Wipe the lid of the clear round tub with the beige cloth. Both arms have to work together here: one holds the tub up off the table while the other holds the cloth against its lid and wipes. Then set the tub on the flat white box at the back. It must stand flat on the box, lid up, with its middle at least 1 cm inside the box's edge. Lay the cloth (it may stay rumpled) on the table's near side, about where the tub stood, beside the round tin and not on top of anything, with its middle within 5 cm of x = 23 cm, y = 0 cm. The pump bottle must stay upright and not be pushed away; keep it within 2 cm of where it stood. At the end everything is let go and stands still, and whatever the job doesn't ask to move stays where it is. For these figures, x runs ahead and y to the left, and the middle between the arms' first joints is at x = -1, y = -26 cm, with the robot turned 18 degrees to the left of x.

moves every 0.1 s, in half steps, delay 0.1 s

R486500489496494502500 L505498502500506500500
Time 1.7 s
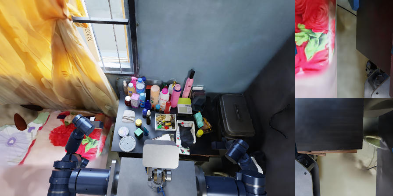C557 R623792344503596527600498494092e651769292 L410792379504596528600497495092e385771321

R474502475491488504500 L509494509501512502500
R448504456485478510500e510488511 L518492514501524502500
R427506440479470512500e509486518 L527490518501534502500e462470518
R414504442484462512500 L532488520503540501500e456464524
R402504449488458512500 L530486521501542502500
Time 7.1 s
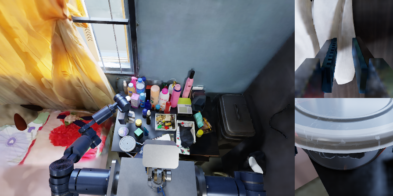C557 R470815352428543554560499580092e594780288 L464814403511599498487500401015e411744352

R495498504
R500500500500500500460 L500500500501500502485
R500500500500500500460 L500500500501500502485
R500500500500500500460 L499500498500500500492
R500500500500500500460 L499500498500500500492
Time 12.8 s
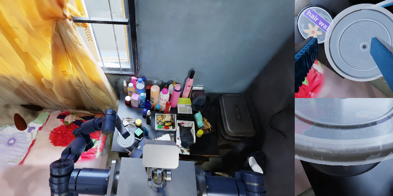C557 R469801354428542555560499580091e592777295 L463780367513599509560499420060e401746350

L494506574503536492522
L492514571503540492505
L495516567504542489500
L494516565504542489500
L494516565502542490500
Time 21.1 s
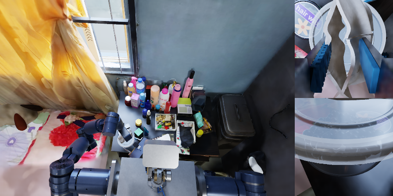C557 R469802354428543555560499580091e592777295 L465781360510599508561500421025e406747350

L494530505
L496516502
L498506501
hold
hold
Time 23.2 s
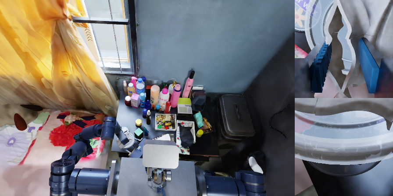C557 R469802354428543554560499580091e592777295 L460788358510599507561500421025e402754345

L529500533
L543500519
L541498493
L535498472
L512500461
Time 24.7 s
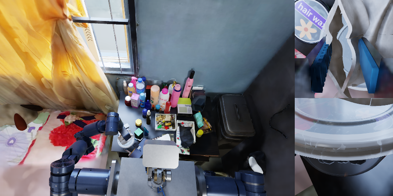C557 R469802354428543554560499580091e592777295 L464788364509599507561500421025e403753347

L530498466
L502500459
L480500459
L463502474
L454502491
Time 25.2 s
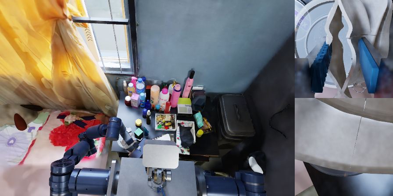C557 R469802354428543554560499580091e592777295 L466787355510599507561500420025e406754346

L461500516
L473500535
L499502540
L522500541
L528498516
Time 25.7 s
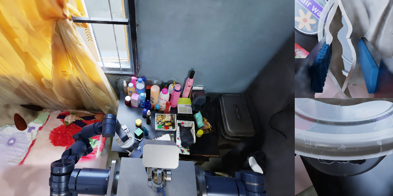C557 R469802354428543554560499580091e592777295 L461788363509599507561500421024e401753346

L527498491
L515500490
L505500497
hold
hold
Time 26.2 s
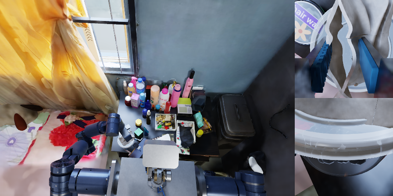C557 R469802354428543554560499580091e592777295 L465788362510599507561499421024e405752347

L500486500
L500472500
R516500492 L501470497500492500490
R530500483 L503474496500484500490
R543504475 L507488492500474500490
R551502469 L509498491500466500490e510492506
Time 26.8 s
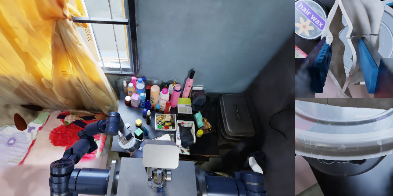C557 R472800351427542554560500580091e596778293 L465782361509599508568500427024e408750349

R554502469 L510500489500466500490e506490508
R554502474500502500490 L509498491500466500490
R561500479500508500490 L508500489500466500490
R566496484500512500490 L510500489500464500490
R589488495501520502490 L510502489500464500490e517494503
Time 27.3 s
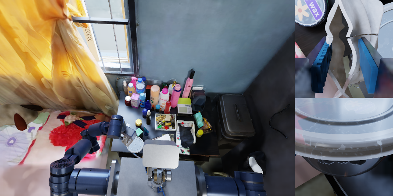C557 R487799344429542557562499578091e608782285 L468782359506599510589499454024e413750349

R611480504501528502490 L510502489500466500490e512490506
R619480512501532502490 L509500491501466502490
R619480516501534502490 L509500491501464502490
R611482528500536500490 L509514491500474500490
R606486540500538500490 L507528492500484500490e492506497
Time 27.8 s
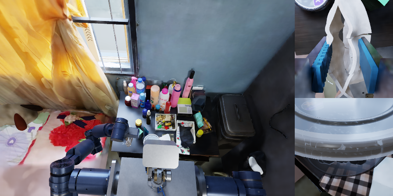C557 R516794347447540575581500558091e619783270 L470783356502599511599500486024e418751348

R598488557500542500490 L505548496500490500490e477514493
R593492568502542499490 L502562499
R586494581501544502490 L502568499
R582496591500546500490 L502568499
R577496596500546500490 L497560499
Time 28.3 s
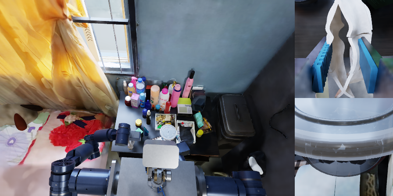C557 R543792368484540590598499518091e614784269 L472798355501599512600500492024e415759342

R576496597500546500490 L495552498
R572500599500540500490 L490544498e491536462
R568502600500536500490 L487538500e489536463
R563508603500530500490 L487536500
R500500500500500500490 L500500500
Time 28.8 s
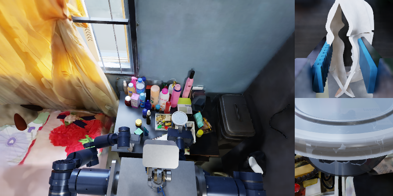C557 R561792392515539591599499484091e603783281 L470806355501599511600500492024e414767335

R500500500500500500490 L500500500500500500490
R516510523498508501490 L502504504
R508498516
hold
hold
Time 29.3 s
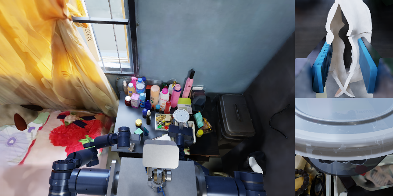C557 R563793395518540590598499481091e602782285 L471806355503599512600498492023e414767335

hold
hold
hold
R507502514 L487504502
R513506527500504500490 L477506502499500503490
R523508547502508499490 L474512501e492518479
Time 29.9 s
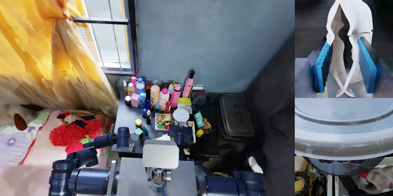C557 R564793397518540590598499481091e602782287 L470806355502599512600499491023e413767334

R530510563502508499490 L474516501e492524470
R531510569501508502490 L481522498
R531510569501508502490 L488524499
R524508555500506500490 L500522500
R518504538500506500490 L508518498e521520474
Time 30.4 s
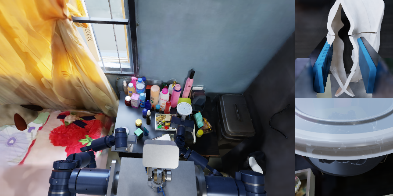C557 R572796413525539589596499473091e602778297 L465811356502599511600499492023e410771330

R507502519 L513512498e532522469
R501500506 L517512494
L510506497500498500535
L504502498500498500535
L501502497500500500525
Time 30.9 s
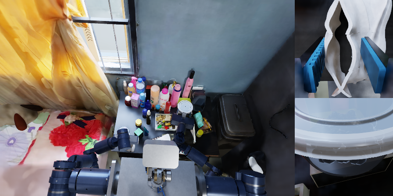C557 R573796416527539588596499471091e602777300 L468813356501599512600500492042e413774325

hold
hold
hold
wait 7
R504508513 L499482498
R508516525 L499466498
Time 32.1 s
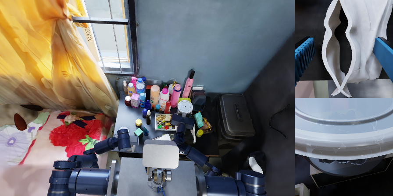C557 R573797417527539588596500471091e602777301 L467813355501599512600500492057e414774326

R506520526 L496450497500500500536
R505522520 L492438497500500500536e535488512
R503520510 L471426509500500500518e521482521
R501520502 L451420519
R500510500 L441420524
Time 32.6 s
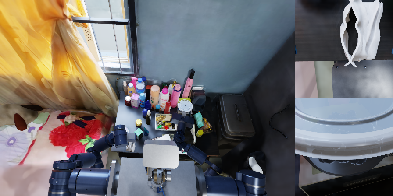C557 R575802422527540588596500471091e602776303 L463798356501599511600499492093e417770330

L435422527
L450442522e437434557
L468462516e457454534
L484482508
L496496502
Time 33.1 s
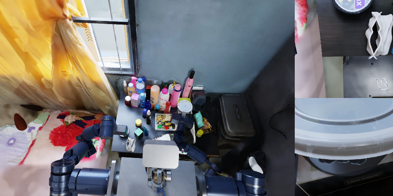C557 R575803422527540588596500471091e602776303 L451783361501599512600500492093e405756345

L500500500
hold
R500500500502500499514
hold
hold
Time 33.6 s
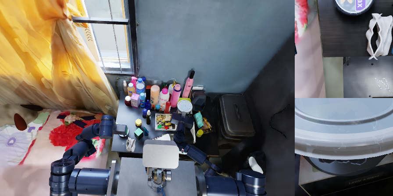C557 R574803422527539588596500471091e602776303 L451783361501599512600500492093e404755345

hold
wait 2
R497498488
R492498475
R490496465
R489492459
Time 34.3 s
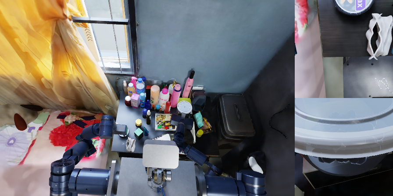C557 R573803418526539588596501471091e602777301 L451783361501599512600500492093e404755345

R486482453
R484472448
R483460442
R483454437
R486466453
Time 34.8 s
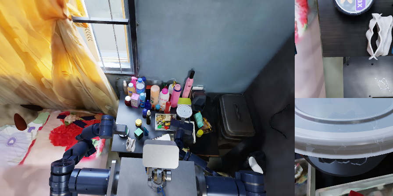C557 R569794403527539588596500471091e601780293 L451783361501599512600500492093e404755345

R490480469
R495490485
R498498496
hold
hold
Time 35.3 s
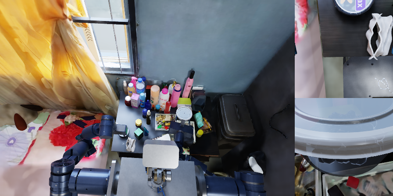C557 R568791399527539588596500471091e600780291 L451783361501599512600500492093e404755345

R505506515500500500460
R510510531500500500460
R515516549500500500460
R518522560500500500460
R518522560500500500460
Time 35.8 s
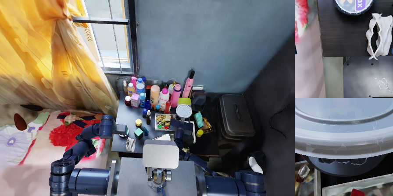C557 R569794407526539588596500472091e601779295 L451783361501599512600500492093e404755345

R517524554
R515524549
R513524545
R509520529
R504516513
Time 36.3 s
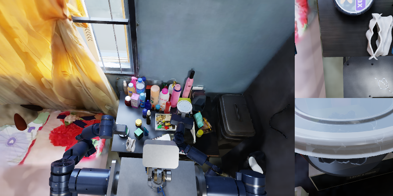C557 R574801420527539588596500471091e602776303 L451783361501599512600500492093e404755345

R500516504
R501516502
R500508500500500500514
hold
hold
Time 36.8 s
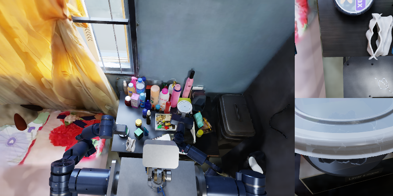C557 R574803421527539588596500471091e602776303 L451783361501599512600500492093e404755345

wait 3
R500502500
R500506500
R499506498
R501506497
R499504498
hold
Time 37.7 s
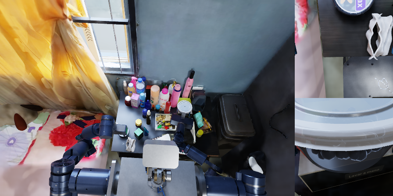C557 R574804420527539588596500471091e602776303 L451783361501599512600500492093e404755345

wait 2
R498500492
R496500482
R493496472
R491492469
R488482457
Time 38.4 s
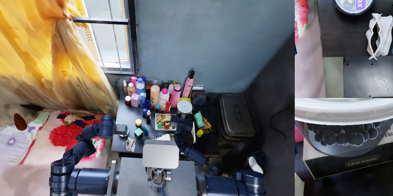C557 R572804415526539588596501471091e602777299 L451783361501599512600500492093e404755345

R485472445
R480458436
R480446430
R485458445
R489474463
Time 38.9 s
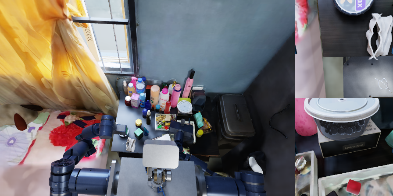C557 R568793400527539588596501471091e602780292 L451783361501599512600500492093e404755345

R494488483
R498496496
hold
hold
hold
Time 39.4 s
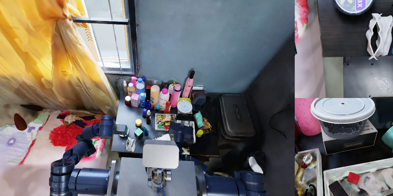C557 R568792398527539588596500471091e601780291 L451783361501599512600500492093e404755345

hold
hold
hold
hold
hold
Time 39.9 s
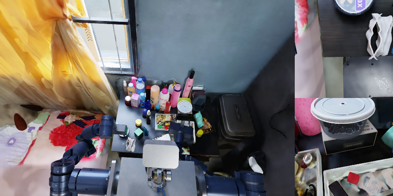C557 R568792398527539588596500471091e601780291 L451783361501599512600500492093e404755345

hold
hold
hold
hold
hold
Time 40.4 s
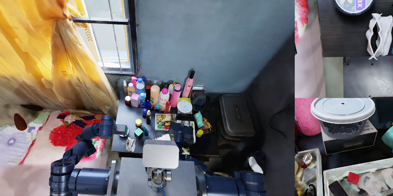C557 R568792398527539588596500471091e601780291 L451783361501599512600500492093e404755345

done
